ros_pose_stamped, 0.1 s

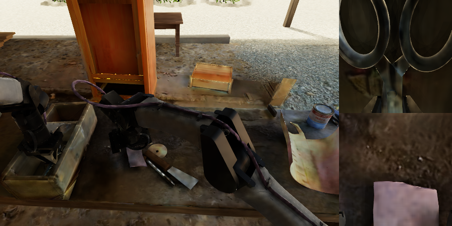R 399 147 35, 40 16 -90, 35 -94 -2, 73. L 327 383 47, -1 -1 -100, 0 -100 1, 15. Camera -83 13 558, 78 0 -62, 0 -100 0
right_pose: {position: {x: 0.3986, y: 0.1474, z: 0.0348}, orientation: {x: -0.961, y: -0.171, z: -0.214, w: 0.047}}
right_gripper: {position: 0.0728}
left_pose: {position: {x: 0.3267, y: 0.3826, z: 0.0468}, orientation: {x: 1.000, y: 0.002, z: -0.005, w: 0.003}}
left_gripper: {position: 0.0147}

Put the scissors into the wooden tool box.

right_pose: {position: {x: 0.3978, y: 0.1432, z: 0.0279}, orientation: {x: -0.962, y: -0.172, z: -0.207, w: 0.040}}
right_gripper: {position: 0.0715}
left_pose: {position: {x: 0.3259, y: 0.3830, z: 0.0461}, orientation: {x: 1.000, y: 0.002, z: -0.011, w: 0.002}}
left_gripper: {position: 0.0000}
